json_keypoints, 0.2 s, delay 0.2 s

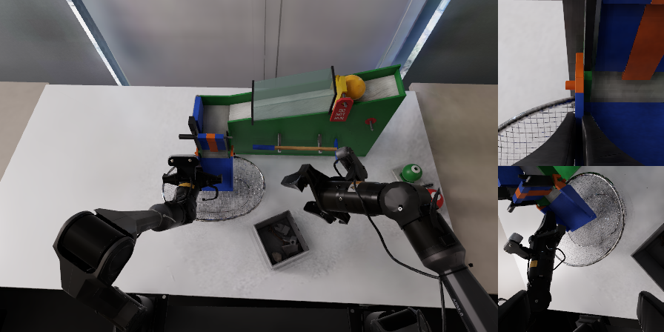R 246 -78 282, 29 65 -70, -35 -61 -71, 82. L 398 199 95, 85 4 -52, 4 -100 0, 6. Camera 3 0 875, 46 5 -89, 6 -100 -2
{"right": {"points": [210.8, -156.2, 365.8, 263.8, -47.0, 318.0, 228.2, -109.6, 245.2]}, "left": {"points": [295.8, 194.8, 157.3, 398.5, 186.2, 94.5, 397.4, 212.1, 94.6]}}

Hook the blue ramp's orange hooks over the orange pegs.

{"right": {"points": [210.9, -156.2, 365.8, 263.9, -46.8, 318.1, 228.0, -109.6, 245.0]}, "left": {"points": [289.8, 196.6, 138.7, 396.1, 190.4, 82.5, 395.4, 210.3, 82.6]}}
